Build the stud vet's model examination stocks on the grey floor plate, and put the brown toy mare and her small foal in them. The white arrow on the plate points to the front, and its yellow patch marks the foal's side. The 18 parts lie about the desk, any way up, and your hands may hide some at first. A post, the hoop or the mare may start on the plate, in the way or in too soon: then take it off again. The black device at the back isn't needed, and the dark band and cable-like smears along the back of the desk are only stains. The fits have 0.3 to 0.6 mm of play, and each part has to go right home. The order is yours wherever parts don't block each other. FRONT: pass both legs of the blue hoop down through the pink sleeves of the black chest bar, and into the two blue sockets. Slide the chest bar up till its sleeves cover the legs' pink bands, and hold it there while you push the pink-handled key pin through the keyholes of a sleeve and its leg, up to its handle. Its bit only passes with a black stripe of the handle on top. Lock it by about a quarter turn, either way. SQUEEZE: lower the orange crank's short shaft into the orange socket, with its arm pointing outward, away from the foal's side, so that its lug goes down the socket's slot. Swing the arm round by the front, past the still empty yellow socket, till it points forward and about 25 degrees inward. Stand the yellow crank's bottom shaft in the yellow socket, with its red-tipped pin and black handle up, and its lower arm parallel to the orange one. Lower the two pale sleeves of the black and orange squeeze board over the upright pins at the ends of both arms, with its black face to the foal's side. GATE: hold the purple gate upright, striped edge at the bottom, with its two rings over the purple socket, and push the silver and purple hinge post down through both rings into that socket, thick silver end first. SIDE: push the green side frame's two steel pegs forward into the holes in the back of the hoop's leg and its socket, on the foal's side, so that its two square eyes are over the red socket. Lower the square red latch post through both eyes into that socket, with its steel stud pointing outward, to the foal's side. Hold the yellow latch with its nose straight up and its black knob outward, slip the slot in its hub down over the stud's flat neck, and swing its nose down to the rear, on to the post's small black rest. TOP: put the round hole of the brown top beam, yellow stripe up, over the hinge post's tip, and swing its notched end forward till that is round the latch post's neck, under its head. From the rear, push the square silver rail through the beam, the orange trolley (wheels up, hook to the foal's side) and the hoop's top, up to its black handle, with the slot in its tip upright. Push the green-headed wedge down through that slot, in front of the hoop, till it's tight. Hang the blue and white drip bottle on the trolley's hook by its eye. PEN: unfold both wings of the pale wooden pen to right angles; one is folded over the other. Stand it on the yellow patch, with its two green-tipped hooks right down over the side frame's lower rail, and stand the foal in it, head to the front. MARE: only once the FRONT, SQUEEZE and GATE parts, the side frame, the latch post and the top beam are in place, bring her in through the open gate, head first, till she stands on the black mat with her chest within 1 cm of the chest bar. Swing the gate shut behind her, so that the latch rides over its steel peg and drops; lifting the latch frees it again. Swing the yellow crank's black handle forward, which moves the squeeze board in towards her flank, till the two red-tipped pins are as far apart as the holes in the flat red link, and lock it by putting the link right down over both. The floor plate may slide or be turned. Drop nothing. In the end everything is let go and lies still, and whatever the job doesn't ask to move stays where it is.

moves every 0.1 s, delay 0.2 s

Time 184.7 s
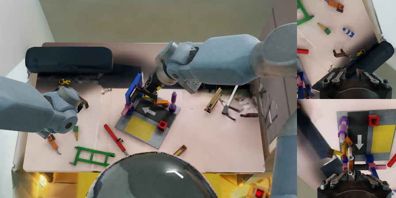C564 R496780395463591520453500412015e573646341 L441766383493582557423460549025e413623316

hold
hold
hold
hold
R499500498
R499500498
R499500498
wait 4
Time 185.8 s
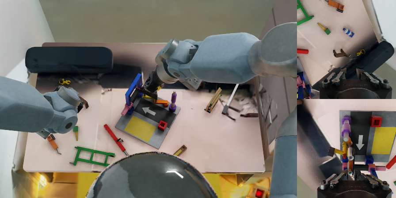C564 R496780395463591519454500411015e573646341 L441766383493582557423460549026e413623316

R500501500
R500502500
R500503500
R500504500
R500505500
R500505500
R500506500
R500507501
R500508501e503510500
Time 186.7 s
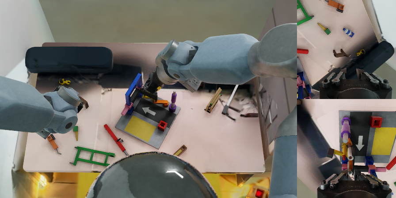C564 R496782395463591519454500411015e572647341 L441766383493582557423460549026e413623316

R500507500e504510500
R500505501
R500505502
R500506503
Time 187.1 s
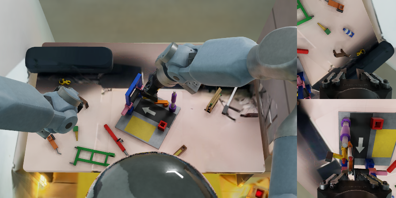C564 R496785394463591519454500411015e573650341 L441766383493582557423460549025e413623316

R500505502
R500503502
hold
hold
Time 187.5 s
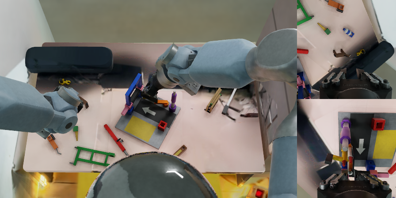C564 R496787394463591519454500411015e572651341 L441766383493582557423460549026e413623316

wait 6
R499499500500500500514 L505495498504507504496
R499499500500500500512 L510490496508513508500
R505486497500500500510 L513490492508515509500
R512474494 L512490492507515509500
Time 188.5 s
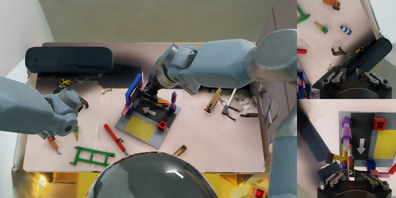C564 R496787395462591519454500411024e573650341 L443763383494578563430452553023e415622316

R522471500498504497533 L511490493507514509500e504500502
R529477504495507494532 L511490493508514509500e500503501
R520487505497504496523 L508495494504508505500
R522490510497506495506 L506497493503507505500
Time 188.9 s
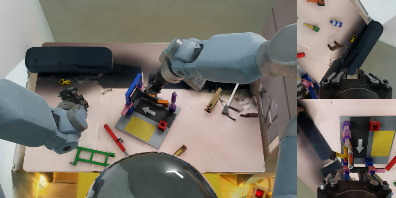C564 R502777394467593517450498413052e577644340 L449758382498569572451437559023e419621318

R531491511495509492500 L507493497506510507500e498504501
R530487516496509492500 L507494495505510506500e494505500
R530488516496510493500e487483501 L507495494504509505500
R534489515496511492500e483482501 L509493495506510507500
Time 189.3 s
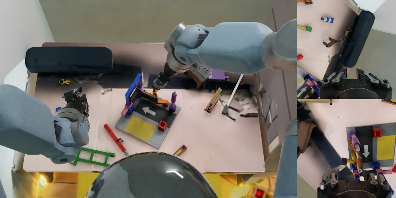C564 R511772399477596515441498419057e576639339 L452755380502564577464429561023e420622318

R533490516498510492500 L507494495505509507500e497504501
R532490515499511492500 L508495494504510506500e492506499
R536491513499512491500e487488500 L509493495506510506500
R530492512499510493500e484487500 L507495495505509506500
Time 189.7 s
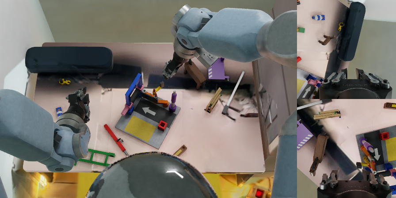C564 R523769404489598513429501429057e571634339 L455752379508558581480422559023e420623319

R533493514500511493500 L507496494505510507500e497504500
R537493514500514492500 L507492496506511508500e493504499
R531494512500511494500e489495501 L506495495504508505500
R529499513502511496500e489497501 L507494496505509505500
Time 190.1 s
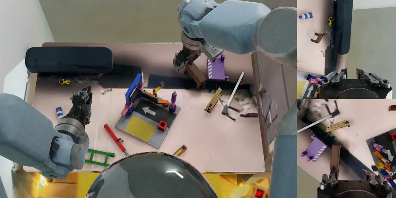C564 R535765409500599513418508443057e567632339 L459748378515552584498415553023e420624319

R535503516503514495500 L508492496506511507500
R533504514502511496500 L506494496505509507500e493502498
R528511513504511499500 L506493496505509507500e489503497
R530516515506514501500 L508493496506510506500
